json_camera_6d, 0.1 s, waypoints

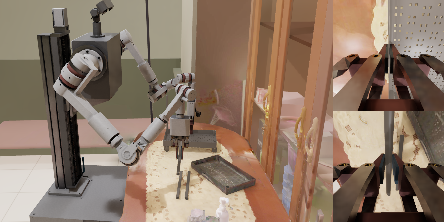R 60 201 1685, 0 92 39, 99 4 -9, 12. L 138 115 2115, 0 94 34, -10 34 -94, 3. Camera 889, 0 -94 -34
{"right": {"position": [0.060, 0.201, 1.685], "rotation": [0.100, -0.385, 0.917, 0.995, 0.036, -0.093], "gripper": 0.012}, "left": {"position": [0.138, 0.115, 2.115], "rotation": [0.995, 0.034, -0.092, -0.098, 0.340, -0.935], "gripper": 0.003}}

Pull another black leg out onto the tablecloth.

{"right": {"position": [0.027, 0.269, 1.663], "rotation": [0.101, -0.188, 0.977, 0.995, 0.034, -0.096], "gripper": 0.000}, "left": {"position": [0.137, 0.117, 2.116], "rotation": [0.996, 0.043, -0.084, -0.093, 0.344, -0.934], "gripper": 0.000}}
